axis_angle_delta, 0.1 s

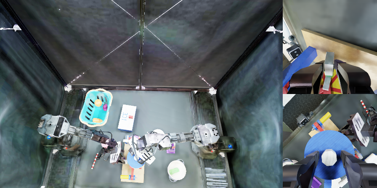R -129 14 295, -21 22 -95, 71 71 0, 41. L -128 96 64, -46 -41 -78, 87 -6 -48, 14. Camera -229 5 1247, 44 -1 -90, 2 -100 2

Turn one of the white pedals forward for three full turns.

right position: 0.4 0.1 -1.4; rotation: -0.90 -0.41 0.17 2.2; gripper: 4.2
left position: 0.5 -0.3 0.3; rotation: -0.41 0.09 0.91 1.2; gripper: 0.0
